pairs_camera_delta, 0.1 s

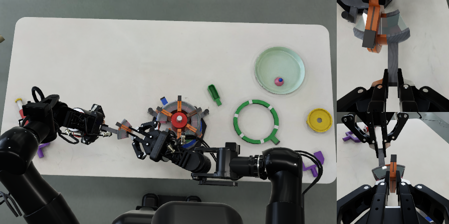R -119 63 1212, -76 -33 56, 43 -90 6, 13. L -218 53 1251, 35 18 92, -30 95 -7, 15. Camera 1358, 0 -21 -98

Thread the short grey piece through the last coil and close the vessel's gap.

R: position x=+1 y=-1 z=+0 rotation rx=+0.0 ry=+0.0 rz=+0.1 grip=-1 | L: position x=+2 y=-7 z=+1 rotation rx=+0.0 ry=+0.3 rz=+3.5 grip=-15
